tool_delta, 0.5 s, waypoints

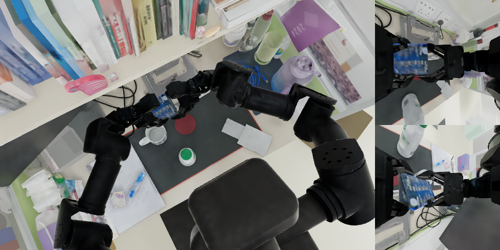R -65 1000 258, -65 70 -30, -43 0 90, 70. L -97 999 247, 61 73 31, 41 5 -91, 63. Camera 1154, 0 98 19, 100 0 0

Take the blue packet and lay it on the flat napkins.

R499501500499500501460 L501501502500500500544
